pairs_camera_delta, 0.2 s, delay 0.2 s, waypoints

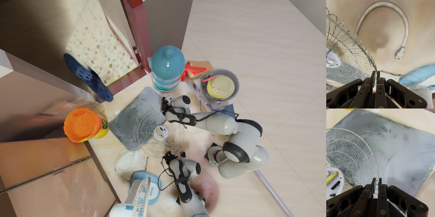R -9 22 1109, -48 22 85, 9 -95 30, 11. L 9 424 1033, -61 13 78, 10 99 -9, 7. Camera 1191, 0 -17 -99

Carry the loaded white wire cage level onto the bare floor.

R: position x=+85 y=+21 z=-23 rotation rx=+1.1 ry=+0.3 rz=+3.5 grip=-11 | L: position x=+42 y=+25 z=-22 rotation rx=+1.0 ry=-2.4 rz=+3.5 grip=-7
